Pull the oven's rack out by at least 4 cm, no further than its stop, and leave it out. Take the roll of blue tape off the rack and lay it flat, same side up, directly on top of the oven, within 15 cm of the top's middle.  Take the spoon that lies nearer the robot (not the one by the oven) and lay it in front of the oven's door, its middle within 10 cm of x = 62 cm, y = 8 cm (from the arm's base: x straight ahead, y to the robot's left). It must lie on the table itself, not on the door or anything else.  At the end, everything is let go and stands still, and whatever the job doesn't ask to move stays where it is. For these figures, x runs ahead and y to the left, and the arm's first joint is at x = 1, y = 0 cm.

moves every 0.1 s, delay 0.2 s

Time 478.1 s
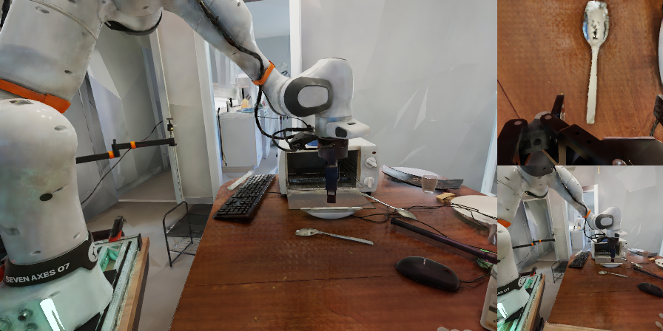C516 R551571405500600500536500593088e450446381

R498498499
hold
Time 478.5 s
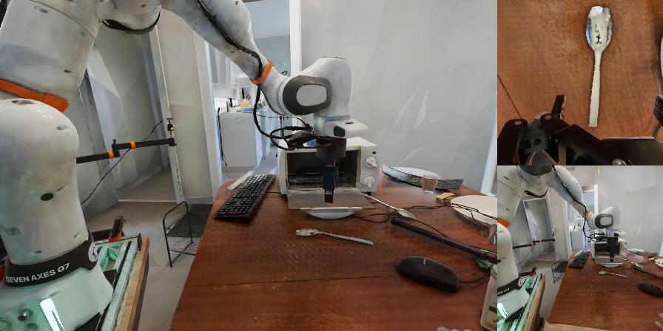C516 R550570404499600500536500593088e449446380

hold
hold
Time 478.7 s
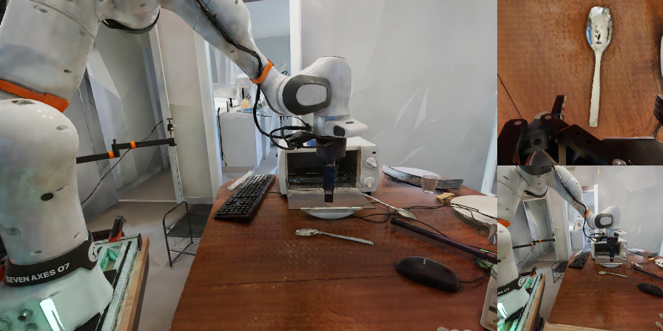C516 R550570404499600500536500593088e449445380

hold
hold
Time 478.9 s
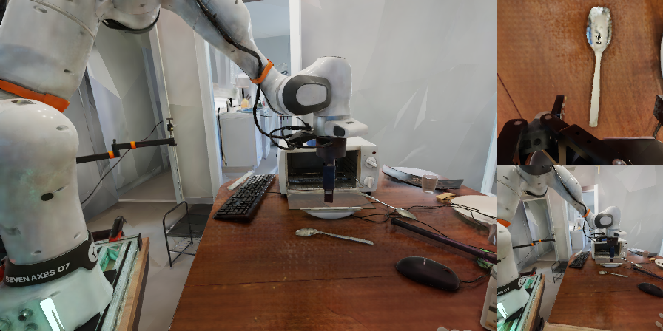C516 R550570404499600500536500593088e449445380

hold
hold
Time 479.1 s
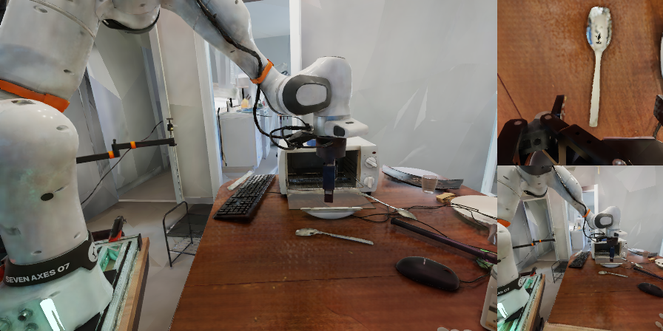C516 R550570404499600500536500593088e449445380

hold
hold
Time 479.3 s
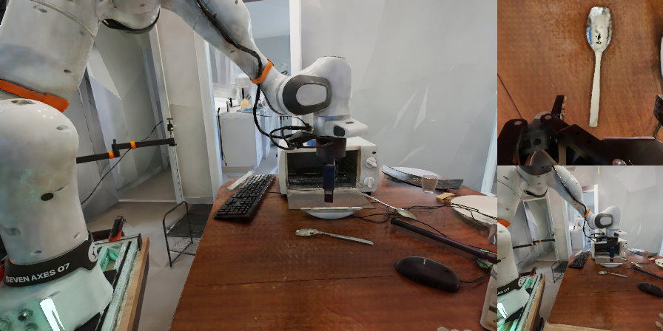C516 R550570404499600500536500593088e449445380

hold
hold
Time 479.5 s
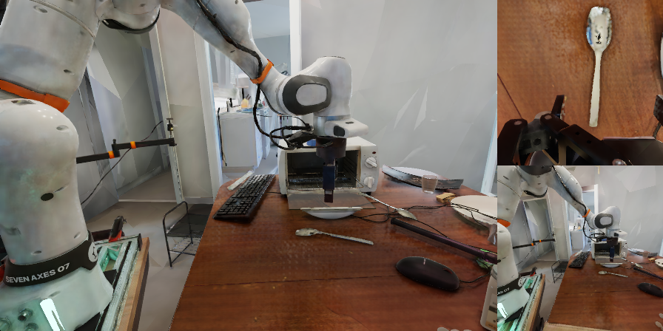C516 R550570404499600500536500593088e449445380

hold
hold
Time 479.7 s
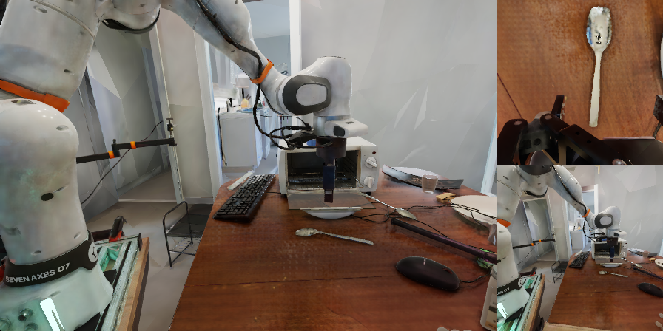C516 R550570404499600500536500593088e449445380

done
